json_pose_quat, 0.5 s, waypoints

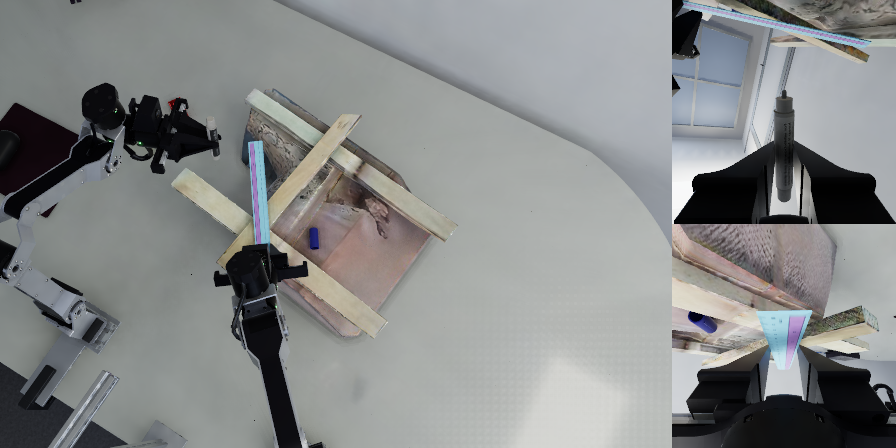R 299 -4 214, 60 44 -67, -60 80 0, 28. L 409 157 321, 38 -92 -1, 89 37 -26, 15. Camera 119 -276 1290, 26 16 -95, 50 -86 -1
{"right": {"position": [0.299, -0.004, 0.214], "rotation": [0.388, -0.288, 0.867, 0.126], "gripper": 0.028}, "left": {"position": [0.409, 0.157, 0.321], "rotation": [0.528, 0.316, 0.638, -0.464], "gripper": 0.015}}

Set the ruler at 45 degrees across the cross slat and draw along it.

{"right": {"position": [0.295, -0.010, 0.202], "rotation": [0.391, -0.299, 0.861, 0.132], "gripper": 0.013}, "left": {"position": [0.408, 0.154, 0.323], "rotation": [0.528, 0.319, 0.636, -0.463], "gripper": 0.000}}
